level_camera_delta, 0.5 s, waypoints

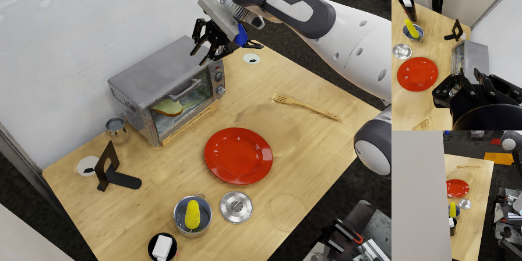R 8 528 700, -56 83 -7, -66 -39 64, 38. Camera 902, 0 78 62, 100 0 0

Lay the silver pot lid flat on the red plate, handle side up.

R545655385484524463501
